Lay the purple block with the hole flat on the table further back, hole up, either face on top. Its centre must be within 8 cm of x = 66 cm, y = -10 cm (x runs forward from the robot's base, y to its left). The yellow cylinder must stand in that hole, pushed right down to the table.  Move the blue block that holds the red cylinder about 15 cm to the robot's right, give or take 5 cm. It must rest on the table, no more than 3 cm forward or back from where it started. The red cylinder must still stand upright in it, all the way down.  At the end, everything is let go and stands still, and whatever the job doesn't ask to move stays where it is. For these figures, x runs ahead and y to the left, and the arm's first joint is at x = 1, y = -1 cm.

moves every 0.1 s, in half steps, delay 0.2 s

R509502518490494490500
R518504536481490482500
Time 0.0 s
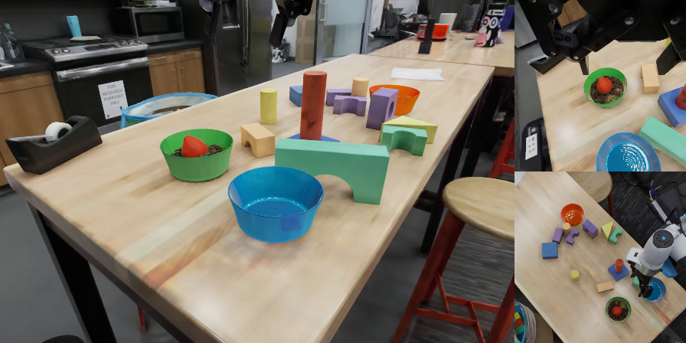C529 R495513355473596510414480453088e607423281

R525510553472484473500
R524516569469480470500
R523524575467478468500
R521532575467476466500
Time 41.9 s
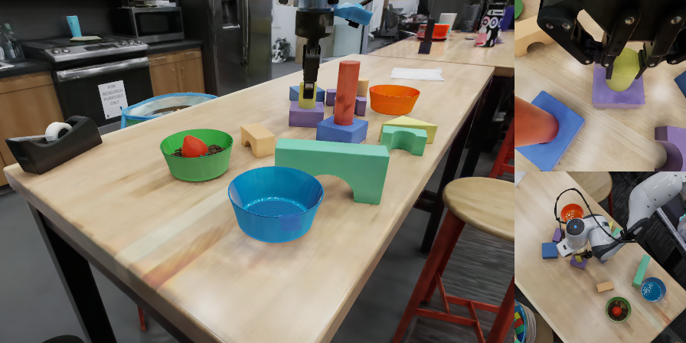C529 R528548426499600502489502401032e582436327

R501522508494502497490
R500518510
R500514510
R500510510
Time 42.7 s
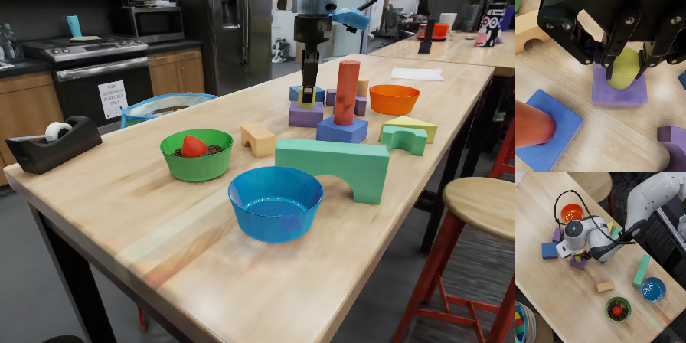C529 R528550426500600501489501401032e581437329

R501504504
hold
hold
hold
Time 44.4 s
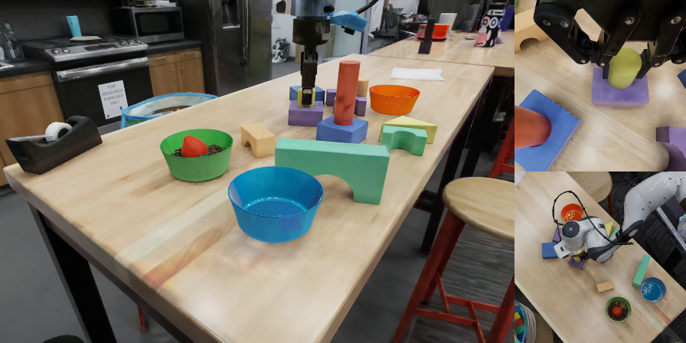C529 R528552427500600499488500401045e580439331

R500498498500500500511
hold
hold
hold
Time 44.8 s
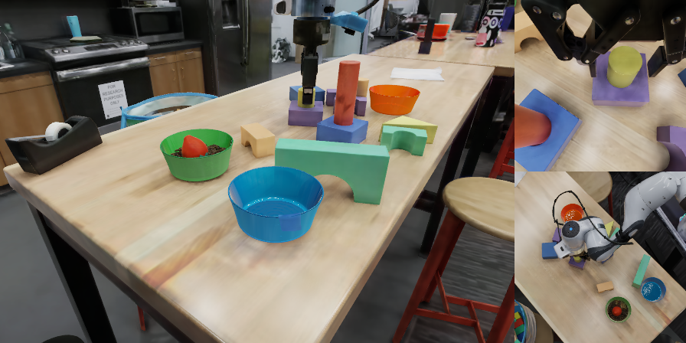C529 R528552427500600499488499401070e580439330

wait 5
R502476498
R502454498
R502424498
R500404500
R499388504
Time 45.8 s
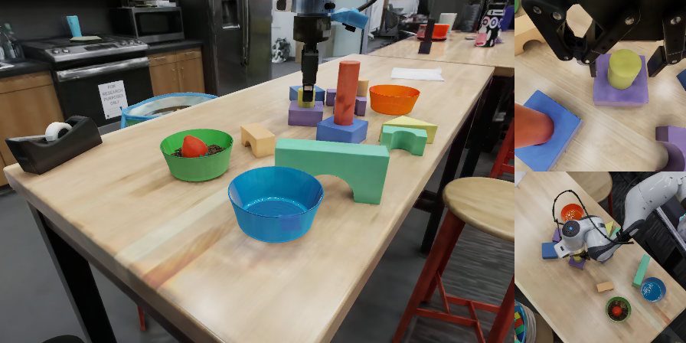C529 R528549427500600499488499401069e581438329

R499380506
R501416506
R501452508
R501486508
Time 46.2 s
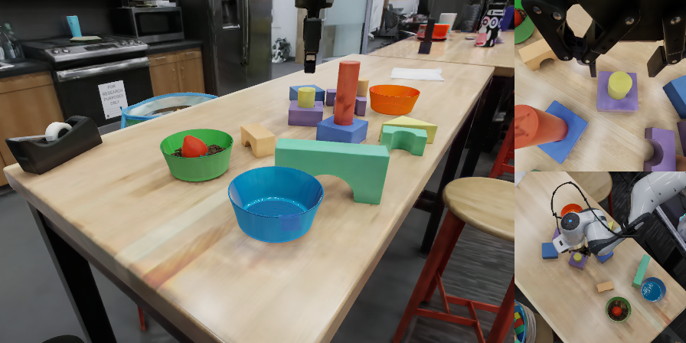C529 R528533426499600499488499401069e583434325

R501504508
R500506510
R498506510
R498506510
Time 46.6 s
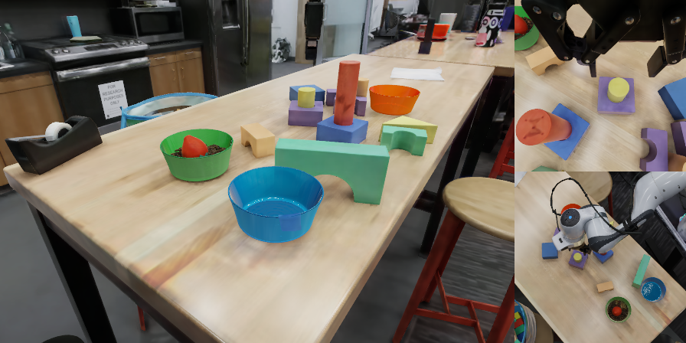C529 R528528426499600499488499401069e584433323

R498504510
R498502510
R499500508
R501500506
hold
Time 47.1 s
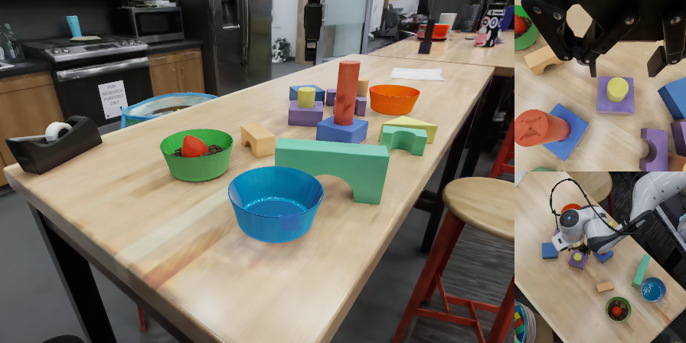C529 R528529426500600499488499401069e584434324

hold
hold
hold
hold
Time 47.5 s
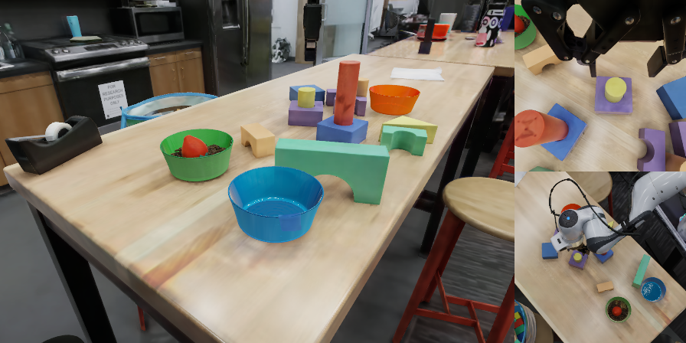C529 R528529427500600499488499401069e584434325

hold
hold
hold
hold
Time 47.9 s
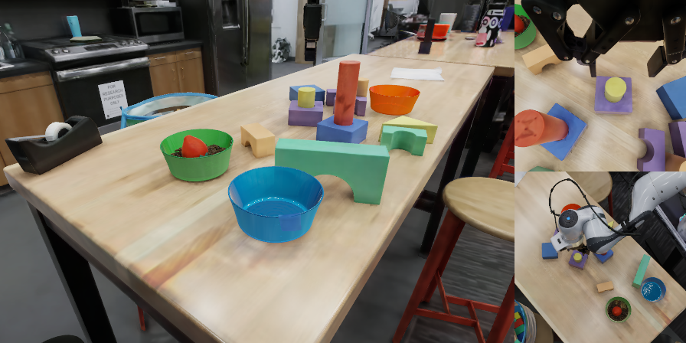C529 R528529427500600499488499401069e584434325

hold
hold
hold
hold
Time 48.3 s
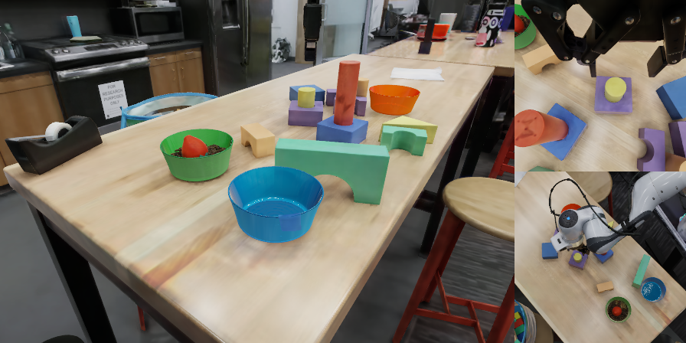C529 R528529427500600499488499401069e584434325

hold
hold
hold
hold
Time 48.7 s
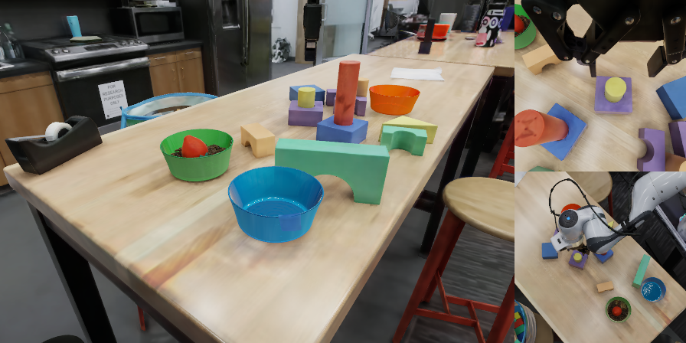C529 R528529427500600499488499401069e584434325

done
